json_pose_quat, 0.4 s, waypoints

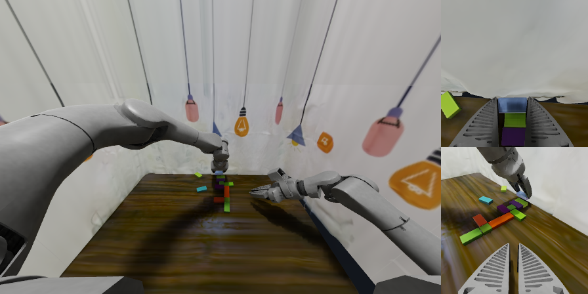R 363 -149 69, 51 57 -64, 75 -66 0, 15. L 574 31 43, 57 3 -82, 5 -100 0, 56. Base. Camera -122 25 584, 89 0 -45, 0 -100 0
{"right": {"position": [0.363, -0.149, 0.069], "rotation": [0.172, -0.826, -0.372, -0.386], "gripper": 0.015}, "left": {"position": [0.574, 0.031, 0.043], "rotation": [0.009, -0.954, -0.026, -0.298], "gripper": 0.056}, "base": [0.000, 0.000, 0.000]}

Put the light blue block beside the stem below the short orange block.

{"right": {"rotation": [0.171, -0.827, -0.372, -0.386], "gripper": 0.016}, "left": {"position": [0.553, 0.032, 0.059], "gripper": 0.049}}
